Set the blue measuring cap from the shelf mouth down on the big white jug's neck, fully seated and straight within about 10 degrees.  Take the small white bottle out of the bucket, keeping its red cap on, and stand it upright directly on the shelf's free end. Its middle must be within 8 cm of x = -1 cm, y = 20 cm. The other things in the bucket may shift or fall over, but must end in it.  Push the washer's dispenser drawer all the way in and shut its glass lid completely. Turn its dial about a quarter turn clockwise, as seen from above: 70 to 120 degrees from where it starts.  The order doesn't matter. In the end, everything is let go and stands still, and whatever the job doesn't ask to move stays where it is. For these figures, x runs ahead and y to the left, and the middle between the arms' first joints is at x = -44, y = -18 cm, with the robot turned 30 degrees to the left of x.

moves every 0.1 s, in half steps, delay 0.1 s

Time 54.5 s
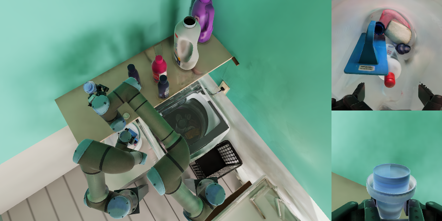C571 R396736365441528576567464565041 L410872319470594516454500411088

R510480485512494488490
R508482485510494485490
R511480481513494484490
R510480485512496486490
R505488491532486460490
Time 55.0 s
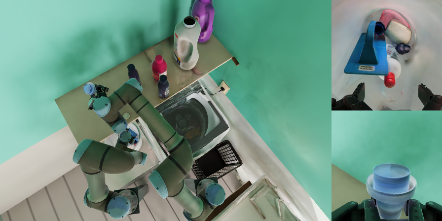C571 R399732362441528576559450564041 L410872319470594516454500411088

R500496498553474429490
R500498498573466404490
R498498498573466406490
R498500498573466406490
R500496498571466406490
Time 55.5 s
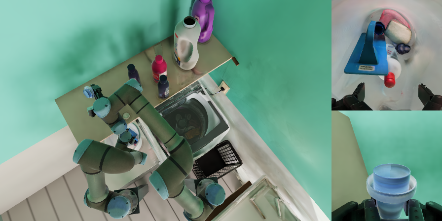C571 R399732361441528576503407536041 L410872319470594516454500411088

R500496498573466406490
R500498498573466406490
R498500498573466406490
R500494498571466406490
R500496498546478440490
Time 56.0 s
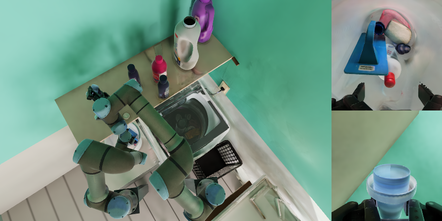C571 R399732361442528576433431474041 L410872319470594516454500411088

R500498498518490476490
hold
R500494498
R500494498
R500496498
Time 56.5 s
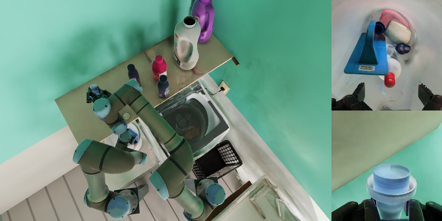C571 R399732361441528576424448461041 L410872319470594516454500411088

hold
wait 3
R518480503504502499490
R561432511513506496490
R625370517525514494490
R682322514534520489490
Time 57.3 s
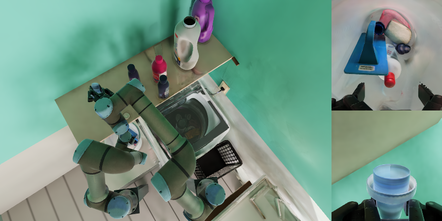C571 R406724362443525579423451460041 L410872319470594516454500411088

R717302497540526488490
R728306478541528486490
R714334462537528485490
R677372456528524486490
R614422467518516491490
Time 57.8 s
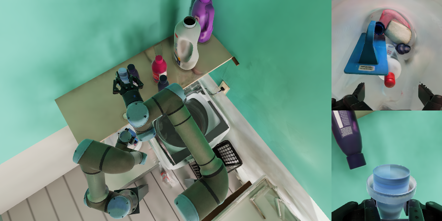C571 R453683358462504593411471465041 L410872319470594516454500411088

R551468486509506495490
R512494500
hold
hold
hold
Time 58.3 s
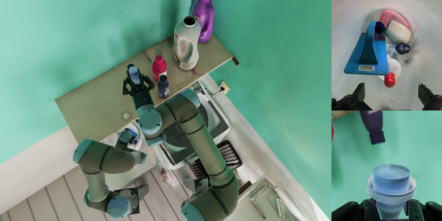C571 R463676355467500594409476467041 L410872319470594516454500411088

R512496516502502500490
R544486553506504499490
R592470601514508498490
R644456642521512493490
R684448656526516490490
R716444650528518486490
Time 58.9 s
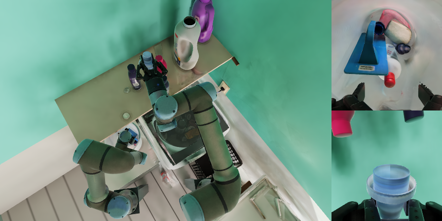C571 R482669374472491596406481471041 L410872319470594516454500411088

R725444628527518482490
R715450600525516480490
R678462568519514483490
R618478538512508488490
R552494516505504495490
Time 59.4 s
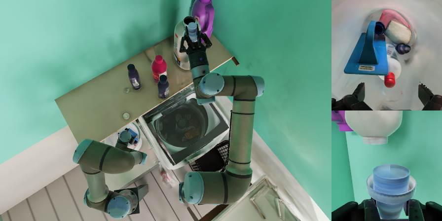C571 R529658398482475595402499481041 L410872319470594516454500411088

R513500506
hold
hold
hold
R498500516
R492498551
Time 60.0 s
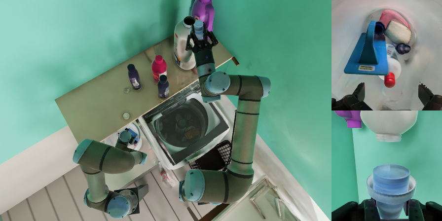C571 R533657400482474595402501482041 L410872319470594516454500411088

R485500595
R482508619
R480516614502500500490
R486516581
R492510537
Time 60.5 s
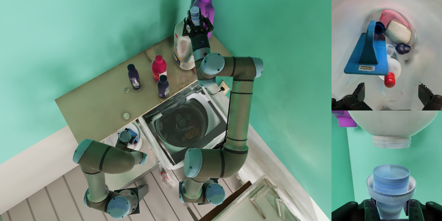C571 R530658421482473595402501482041 L410872319470594516454500411088

R498504510
R498502500
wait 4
R499504506
R498506512
R498510516
R498506514
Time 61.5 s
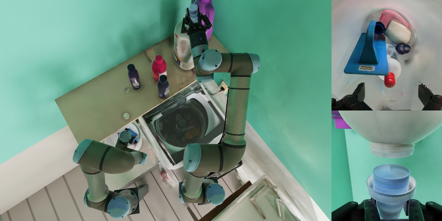C571 R529659425482473595402501482041 L410872319470594516454500411088

R498506512
R498506512
R498508512
R498506512
R498506510
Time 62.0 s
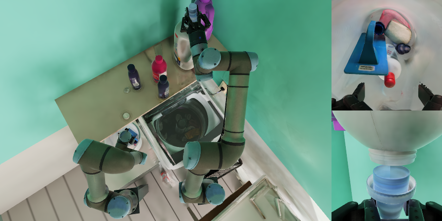C571 R528661427482473595402501482041 L410872319470594516454500411088

R499508508
R499508504
R499510504
R500506502
R500502502
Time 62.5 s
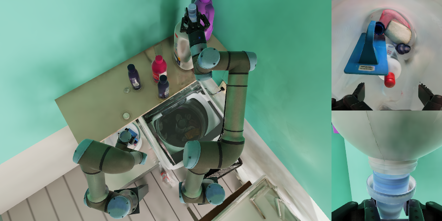C571 R528663428482473595402501482041 L410872319470594516454500411088

R500502500
R500504500
R498506500
R498504500
R500504498
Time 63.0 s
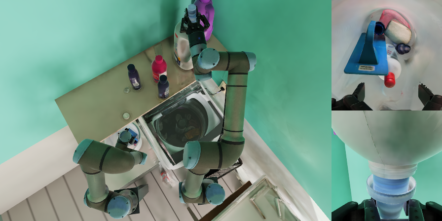C571 R528664429482473595402501482041 L410872319470594516454500411088

hold
R500502498
R500502500
R500504500
R500504500
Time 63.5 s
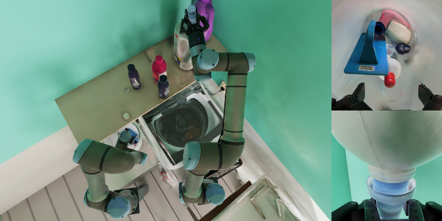C571 R528665429482473595402501482041 L410872319470594516454500411088

R500502498
hold
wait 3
R500502500
R500506500
R500506500
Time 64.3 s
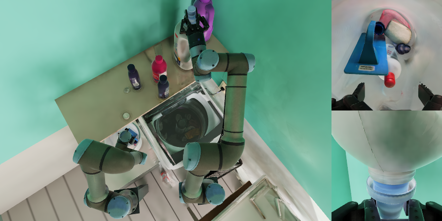C571 R528666428482473595402501482041 L410872319470594516454500411088

R500506500
R500506500
R500506500
R500504500
R500504500
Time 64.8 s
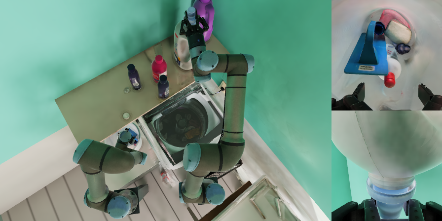C571 R528667429482473595402501482041 L410872319470594516454500411088

R500504500
hold
hold
hold
R500500498500500500514
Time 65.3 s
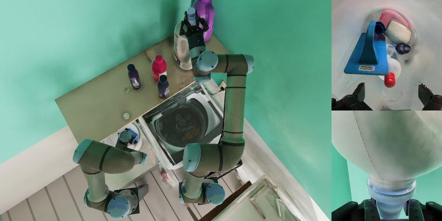C571 R528668429482473595402501482041 L410872319470594516454500411088

R500500500500500500506
R500496500500500500526
R500494500500500500519
R500494502500500500538
R502494502500500500526
